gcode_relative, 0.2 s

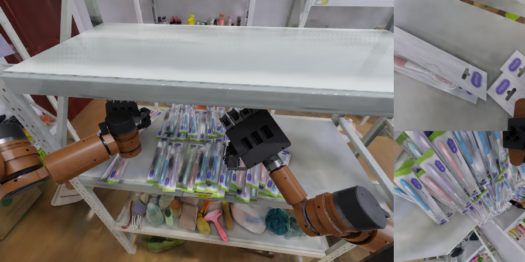R 543 -172 168, 62 -8 -78, -76 19 -62, 44, tips -96 -75 148, -100 -121 152, -76 -137 148, -37 -90 43, -18 -109 36. L 814 231 19, 10 1 -100, 62 78 7, 29, tips -98 79 144, -91 107 142, -66 122 141, -36 90 43, -18 109 35. Base. Head -6 42. Camera 94 -6 605, 74 -7 -67, -10 -99 -1

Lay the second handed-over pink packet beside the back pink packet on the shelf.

T1 G91 G1 X0.0 Y0.0 Z0.0 A0.0 B0.0 C0.0 S44.1
T2 G91 G1 X0.0 Y-0.1 Z4.0 A0.0 B0.0 C0.0 S30.4
T2 M100 (index) -0.9 1.7 1.7
T2 M100 (middle) -2.3 3.7 2.0
